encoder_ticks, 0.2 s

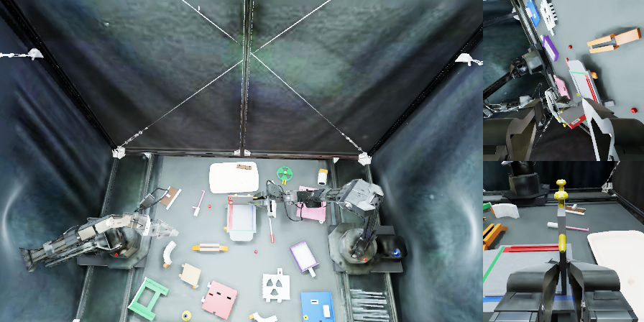R joints -39 19 45 -48 -52 22, 173 -38 85, 0 94 -33, 100 -1 -3, 6. L joints 32 -68 75 -56 35 -3, 14 240 192, -1 -91 -42, 37 39 -84, 43. Camera -212 12 1254, 44 -1 -90, 2 -100 2
1609,2260,2563,1502,1451,2298,6,2415,1270,2901,1414,2447,2016,43

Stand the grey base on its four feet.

1610,2264,2565,1495,1465,2304,0,2380,1236,2976,1238,2357,2046,44
